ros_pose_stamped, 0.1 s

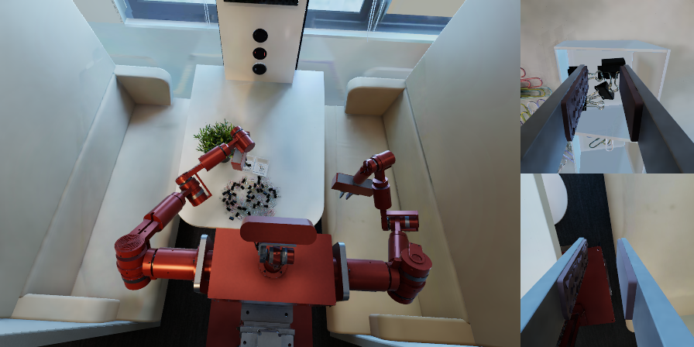R 376 -339 84, 4 -1 -100, -17 -99 0, 21. L 546 129 41, 12 -5 -99, 98 -17 13, 24. Camera -105 40 1201, 46 0 -89, 5 -100 2
right_pose: {position: {x: 0.3759, y: -0.3386, z: 0.0839}, orientation: {x: 0.996, y: -0.083, z: 0.019, w: 0.002}}
right_gripper: {position: 0.0213}
left_pose: {position: {x: 0.5459, y: 0.1287, z: 0.0414}, orientation: {x: 0.765, y: 0.641, z: 0.030, w: 0.061}}
left_gripper: {position: 0.0238}

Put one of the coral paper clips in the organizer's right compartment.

right_pose: {position: {x: 0.3992, y: -0.2810, z: 0.0809}, orientation: {x: 0.990, y: -0.139, z: 0.014, w: 0.003}}
right_gripper: {position: 0.0169}
left_pose: {position: {x: 0.5310, y: 0.1293, z: 0.0716}, orientation: {x: 0.767, y: 0.638, z: 0.030, w: 0.063}}
left_gripper: {position: 0.0229}
